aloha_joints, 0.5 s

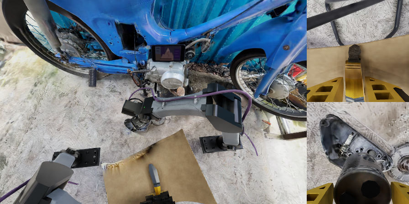R joints 70 124 83 -38 5 34, 165 46 150, 15 16 -98, 58 -81 -4, 57. L joints -119 118 106 -78 -13 55, -157 -2 283, 20 -10 -97, -10 99 -12, 19. Camera -31 29 810, 41 -9 -91, -10 -99 5
[-2.070, 2.056, 1.843, -1.364, -0.221, 0.958, 0.21, 1.214, 2.158, 1.447, -0.661, 0.083, 0.588, 0.62]

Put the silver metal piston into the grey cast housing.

[-2.066, 2.065, 1.842, -1.354, -0.215, 0.944, 0.00, 1.217, 2.245, 1.488, -0.658, 0.115, 0.616, 0.18]
